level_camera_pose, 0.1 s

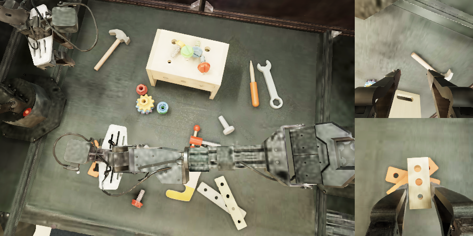R -211 630 37, -62 78 9, 11 -2 99, 30. L -299 579 312, 30 95 6, -18 0 98, 42. Camera 695, 0 98 22, 100 0 0
R447657259438578509511498599030 L425645328530595506482500598042

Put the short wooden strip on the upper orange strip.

R443657258434575505509501600000
